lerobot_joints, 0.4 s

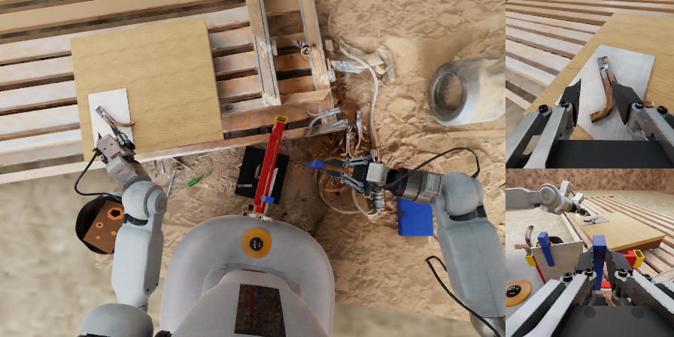R joints -65 30 22 107 45 1 -65, 347 -115 510, 10 97 -21, 99 -10 1, 14. L joints 84 -77 -39 -119 -32 27 -50, 379 489 359, 58 66 -47, 71 -70 -11, 38. Camera 258 37 1233, 8 1 -100, 13 -99 0
{"right_j1.pos": -64.7, "right_j2.pos": 30.1, "right_j3.pos": 21.9, "right_j4.pos": 107.0, "right_j5.pos": 45.2, "right_j6.pos": 0.6, "right_j7.pos": -65.2, "right_grip.pos": 15, "left_j1.pos": 84.0, "left_j2.pos": -77.5, "left_j3.pos": -38.7, "left_j4.pos": -119.3, "left_j5.pos": -32.3, "left_j6.pos": 26.6, "left_j7.pos": -50.4, "left_grip.pos": 41}

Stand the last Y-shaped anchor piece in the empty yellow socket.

{"right_j1.pos": -64.7, "right_j2.pos": 30.1, "right_j3.pos": 21.9, "right_j4.pos": 107.0, "right_j5.pos": 45.2, "right_j6.pos": 0.6, "right_j7.pos": -65.2, "right_grip.pos": 0, "left_j1.pos": 79.5, "left_j2.pos": -75.0, "left_j3.pos": -36.0, "left_j4.pos": -116.7, "left_j5.pos": -38.2, "left_j6.pos": 23.7, "left_j7.pos": -56.6, "left_grip.pos": 42}
